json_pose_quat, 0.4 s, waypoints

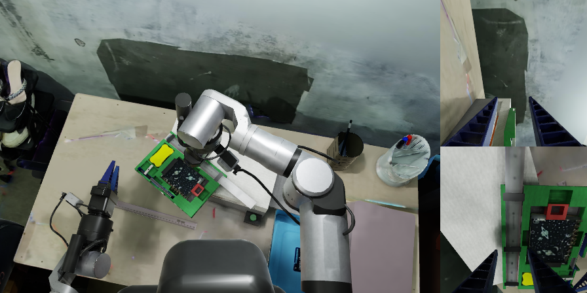R 442 9 195, 0 0 -100, -78 62 0, 44. L 436 266 148, 99 -16 -1, 1 0 100, 46. Camera 76 -23 1221, 36 -2 -93, -2 -100 2
{"right": {"position": [0.442, 0.009, 0.195], "rotation": [0.002, 0.435, -0.900, 0.001], "gripper": 0.044}, "left": {"position": [0.436, 0.266, 0.148], "rotation": [0.537, 0.538, 0.462, 0.457], "gripper": 0.046}}

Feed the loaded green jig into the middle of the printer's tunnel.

{"right": {"position": [0.446, 0.010, 0.151], "rotation": [0.002, 0.414, -0.910, 0.001]}, "left": {"gripper": 0.045}}
